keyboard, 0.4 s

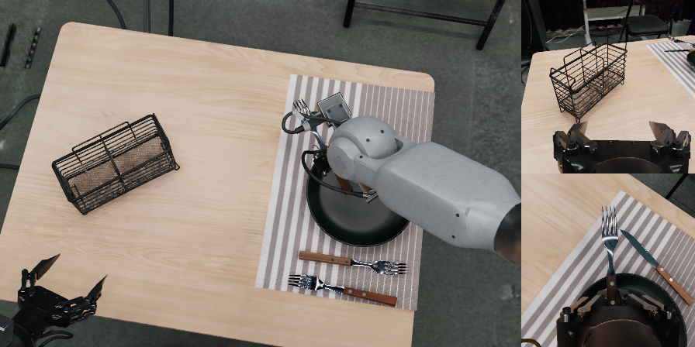R 130 1200 446, -6 95 30, 89 -9 45, 13. L -300 1131 225, 34 60 73, 91 -3 -41, 88. Camera 1285, 0 95 33, 100 0 0

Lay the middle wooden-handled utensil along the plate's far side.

R> d23 w24 i1 q13 l2 x13
